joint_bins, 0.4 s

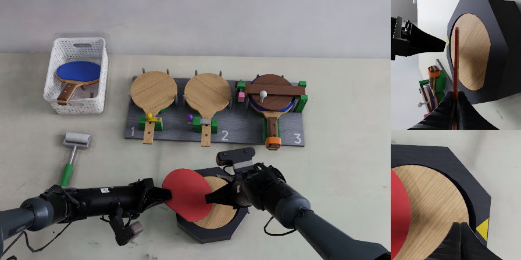R joints 32 95 -50 1 34 17, 283 -130 83, 24 15 -96, 25 -96 -9, 0. L joints -22 100 -32 68 -48 60, 258 30 122, 26 -85 -46, -13 44 -89, 4. Camera -2 -50 946, 46 2 -89, 4 -100 0

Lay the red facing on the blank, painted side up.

129 124 137 125 117 156 0 143 142 107 126 123 126 0
